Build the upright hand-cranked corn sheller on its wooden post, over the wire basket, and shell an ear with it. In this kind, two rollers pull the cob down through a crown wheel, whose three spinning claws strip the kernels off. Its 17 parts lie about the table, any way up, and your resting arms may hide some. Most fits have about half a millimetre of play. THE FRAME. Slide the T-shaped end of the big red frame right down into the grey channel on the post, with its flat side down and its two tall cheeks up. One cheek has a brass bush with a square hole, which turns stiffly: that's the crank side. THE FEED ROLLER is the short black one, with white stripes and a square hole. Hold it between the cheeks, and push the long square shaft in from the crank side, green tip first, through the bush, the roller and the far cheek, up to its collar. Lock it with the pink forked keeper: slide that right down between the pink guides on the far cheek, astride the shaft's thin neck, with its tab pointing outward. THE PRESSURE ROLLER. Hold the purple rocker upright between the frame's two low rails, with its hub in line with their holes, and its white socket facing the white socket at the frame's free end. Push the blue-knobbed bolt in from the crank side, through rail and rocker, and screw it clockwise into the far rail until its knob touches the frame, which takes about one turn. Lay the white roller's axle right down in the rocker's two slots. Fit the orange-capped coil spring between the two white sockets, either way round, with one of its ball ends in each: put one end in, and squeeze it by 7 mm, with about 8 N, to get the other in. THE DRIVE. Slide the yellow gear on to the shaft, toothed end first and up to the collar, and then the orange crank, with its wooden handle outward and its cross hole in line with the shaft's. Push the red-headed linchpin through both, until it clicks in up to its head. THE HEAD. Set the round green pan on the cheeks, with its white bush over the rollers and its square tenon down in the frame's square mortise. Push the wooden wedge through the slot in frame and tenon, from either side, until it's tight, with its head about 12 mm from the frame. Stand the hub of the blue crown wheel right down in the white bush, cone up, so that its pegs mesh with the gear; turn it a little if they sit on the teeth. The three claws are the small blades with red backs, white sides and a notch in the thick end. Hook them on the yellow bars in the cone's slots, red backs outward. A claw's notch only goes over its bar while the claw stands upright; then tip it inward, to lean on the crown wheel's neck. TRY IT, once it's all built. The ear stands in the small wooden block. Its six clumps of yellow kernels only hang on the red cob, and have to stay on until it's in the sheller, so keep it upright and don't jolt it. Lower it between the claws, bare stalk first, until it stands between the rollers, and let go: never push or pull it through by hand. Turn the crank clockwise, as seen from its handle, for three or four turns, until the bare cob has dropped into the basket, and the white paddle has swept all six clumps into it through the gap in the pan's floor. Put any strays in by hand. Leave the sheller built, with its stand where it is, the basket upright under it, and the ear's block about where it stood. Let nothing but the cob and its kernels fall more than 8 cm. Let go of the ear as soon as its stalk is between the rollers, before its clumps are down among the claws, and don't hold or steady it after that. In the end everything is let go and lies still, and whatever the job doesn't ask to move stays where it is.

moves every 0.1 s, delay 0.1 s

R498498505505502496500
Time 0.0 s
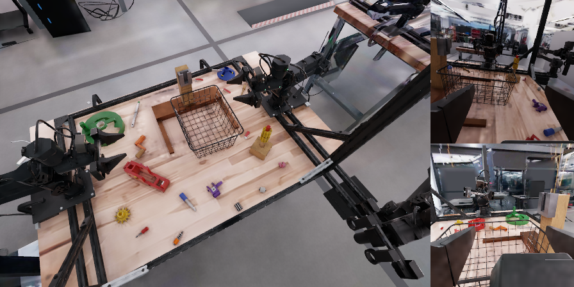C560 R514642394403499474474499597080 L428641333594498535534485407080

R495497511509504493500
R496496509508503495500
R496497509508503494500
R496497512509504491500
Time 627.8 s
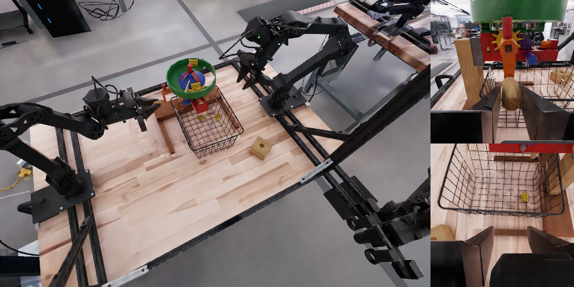C560 R525641399448581474453498588036 L447647383590508542542502409019

L494496512
L494494512
L494492512
L495489511
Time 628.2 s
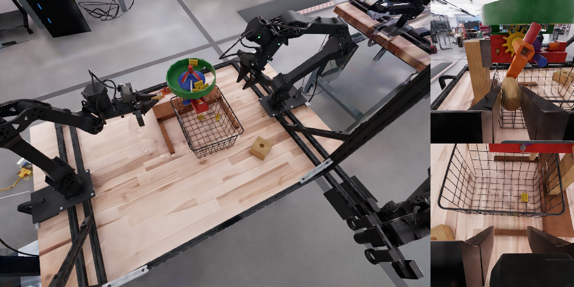C560 R525641399448581474453498588036 L445646387591508541541502409019

L495488510
L496487509
L496484508
L498483506
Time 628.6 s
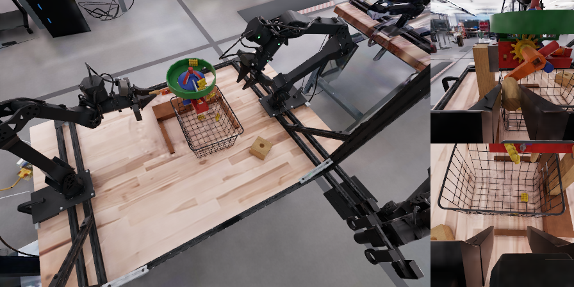C560 R525641399448581474453498588036 L444643390591509541541501409019

L498482505
L499482502
L499482500
L501482498
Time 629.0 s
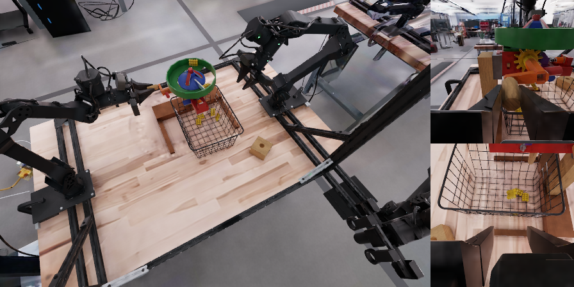C560 R525641399448581474453498588036 L443637392590509542542501409019

L502482497
L503483495
L503483494
L504485491
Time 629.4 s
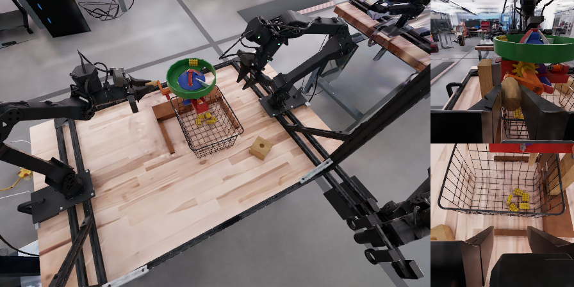C560 R525641399448581474453498588036 L443632391590510542542501409019

L505485490
L506488489
L506488488
L506492487
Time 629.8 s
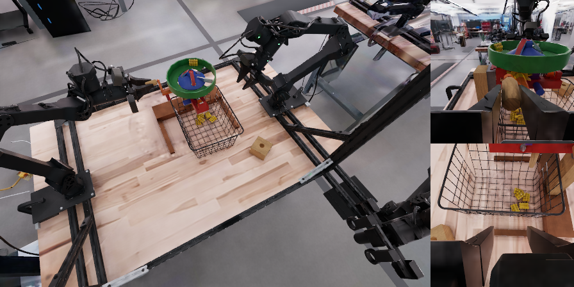C560 R525641399448581474453498588036 L445628388590510543543502410019

L507493486
L507496486
L507498486
L507501486
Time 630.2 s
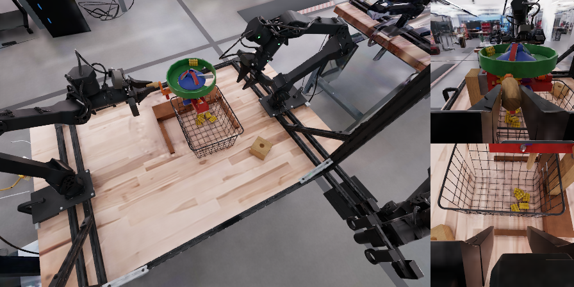C560 R525641399448581474453498588036 L447626383590509543543503410019

L506503487
L506505487
L506507487
L505509489
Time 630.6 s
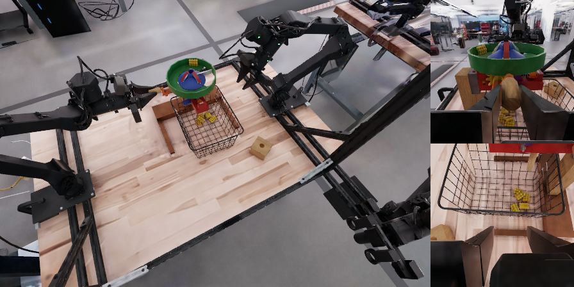C560 R525641399448581474453498588036 L450627377590509543543503410019

L505510490
L504510492
L503511493
L502512495
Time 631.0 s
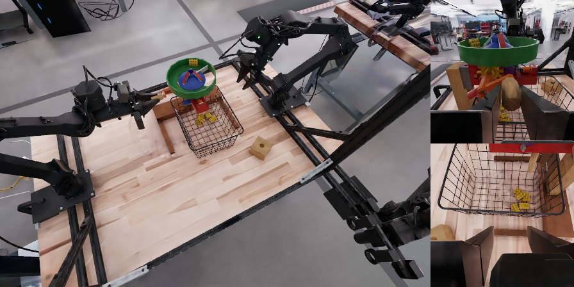C560 R525641399448581474453498588036 L452632374590509543543503410019

L502513497
L501514499
L501513500
L500513501
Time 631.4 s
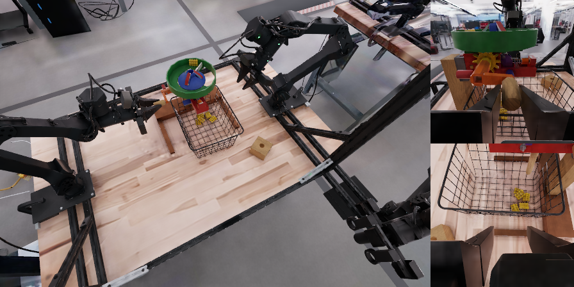C560 R525641399448581474453498588036 L452637373590509543543503410019

L498513504
L497513505
L497511506
L496510507
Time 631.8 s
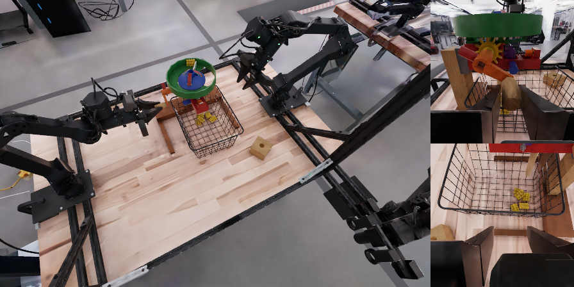C560 R525641399448581474453498588036 L451643374590508543543503410019

L496509509
L496508509
L496505508
L497504506
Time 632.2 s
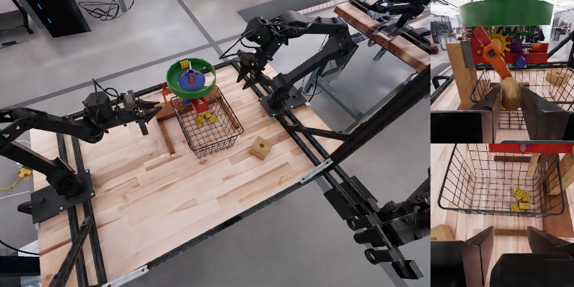C560 R525641399448581474453498588036 L450646378590508543543503410019

L498502504
L498501503
L498501504
L498501505
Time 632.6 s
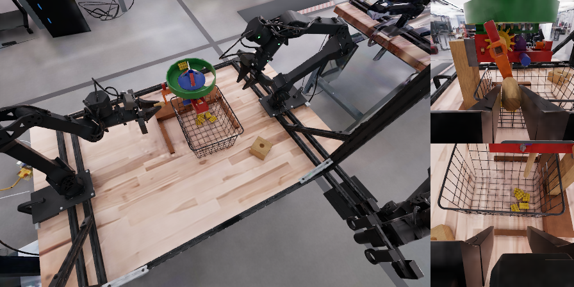C560 R525641399448581474453498588036 L449647379590508543543503410019

L498501505
L498500504
L499501503
L499501502
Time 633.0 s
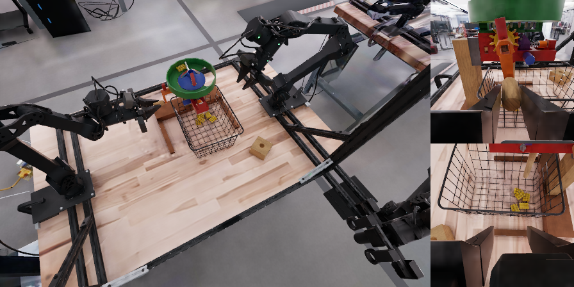C560 R525641399448581474453498588036 L448647381590508542542502409019

hold
hold
hold
hold
L498499505
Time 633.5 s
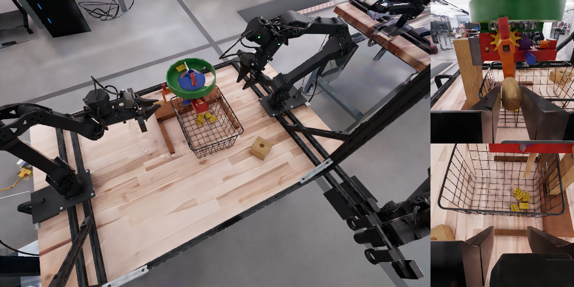C560 R525641399448581474453498588036 L448647382590508542542502409019

L495499511
L494497514
L494494513
L494492512
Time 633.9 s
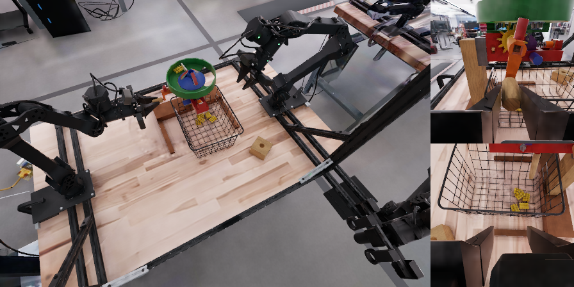C560 R525641399448581474453498588036 L446647385591508542542502409019

L494491512
L495489511
L495488511
L496486509
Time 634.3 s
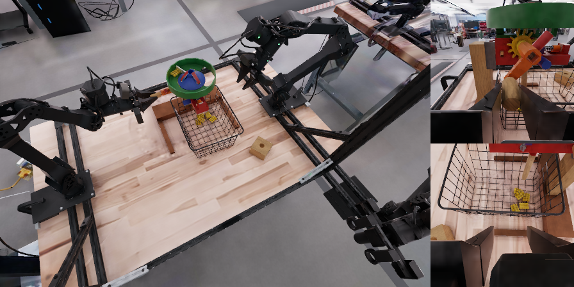C560 R525641399448581474453498588036 L444645389591509541541502409019

L497484507
L497483506
L498483505
L499482502
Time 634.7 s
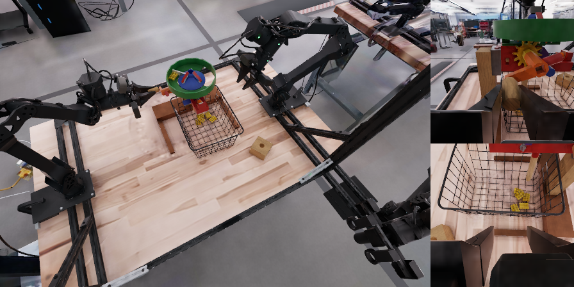C560 R525641399448581474453498588036 L443640391591509541542501409019

L500481501
L501482498
L502482497
L503482495
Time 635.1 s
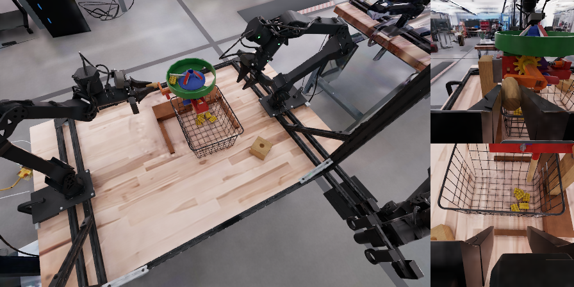C560 R525641399448581474453498588036 L443634392590510542542501409019

L503482493
L504484491
L505485490
L505487490
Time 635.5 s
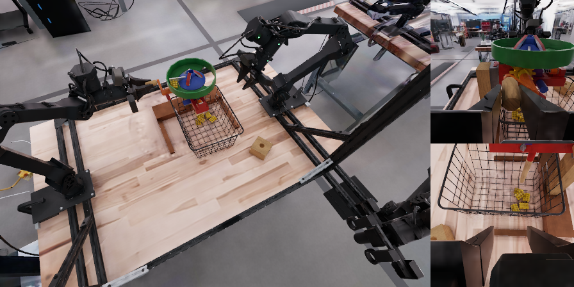C560 R525641399448581474453498588036 L444629389590510543543502410019

L506489488
L507491487
L507493486
L507496486
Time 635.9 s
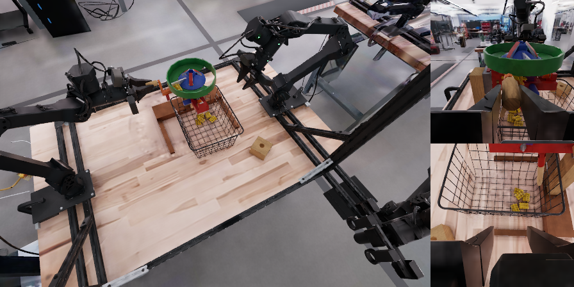C560 R525641399448581474453498588036 L446626385590509543543502410019

L507498486
L507500486
L506502486
L506504488
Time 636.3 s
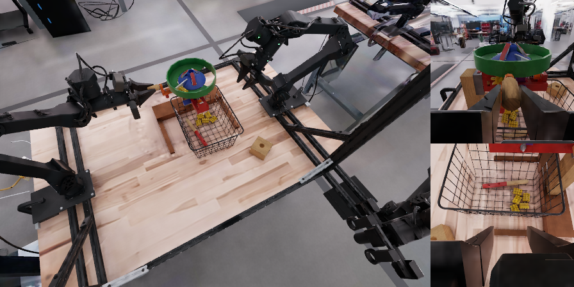C560 R525641399448581474453498588036 L448626380590509543543503410019

L506507488
L505507490
L505509490
L504510493
